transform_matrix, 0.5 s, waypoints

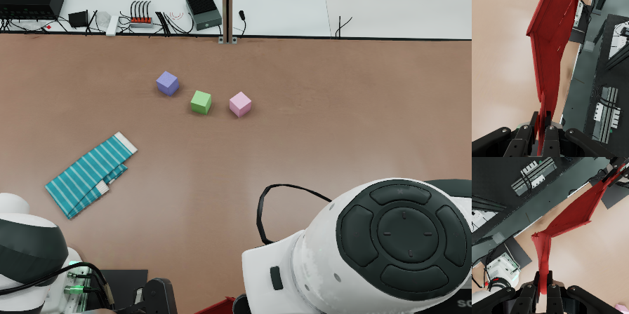R -96 -119 601, 1 -1 -100, 57 82 0, 12. L -150 83 486, 13 -36 -92, -96 -26 -4, 13. Camera -147 -15 1145, 44 -1 -90, 1 -100 2
right matrix: -0.819 0.573 0.013 -0.096 0.573 0.819 -0.007 -0.119 -0.015 0.002 -1.000 0.601; gripper: 0.012
left matrix: 0.226 -0.965 0.134 -0.150 -0.897 -0.259 -0.358 0.083 0.380 -0.039 -0.924 0.486; gripper: 0.013

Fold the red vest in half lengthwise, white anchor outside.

right matrix: -0.267 0.964 0.005 -0.117 0.964 0.267 0.001 -0.121 -0.001 0.005 -1.000 0.567; gripper: 0.000
left matrix: 0.073 -0.997 0.011 -0.134 -0.992 -0.074 -0.100 0.113 0.100 -0.004 -0.995 0.515; gripper: 0.000
